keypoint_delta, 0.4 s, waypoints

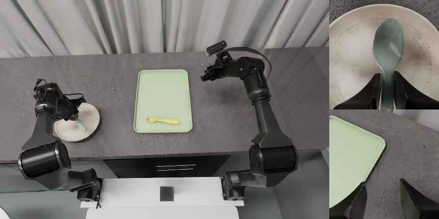R 176 577 553, -29 71 64, 87 -8 49, 36. L -400 734 434, -5 99 16, 75 -7 66, 14. Camera 798, -1 84 54, 100 1 0

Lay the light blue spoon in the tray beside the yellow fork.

R500500500496501497504500502 L625489574544485520570497515
